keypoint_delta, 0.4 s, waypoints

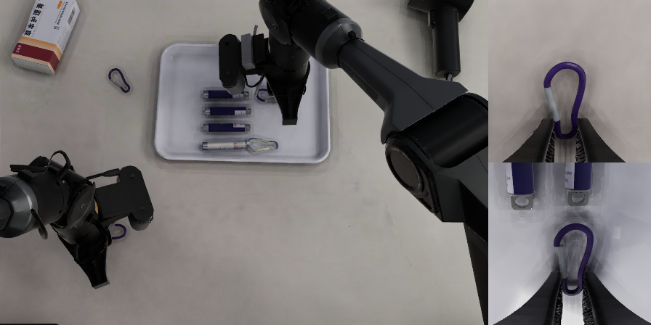R 71 836 404, 2 100 -2, -3 2 100, 13. L -196 844 179, -1 100 -1, 35 -1 -94, 13. Camera 856, 1 94 33, 100 -1 0

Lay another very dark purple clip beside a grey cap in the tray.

R500508502501501505501500494 L500500500498500505502500495
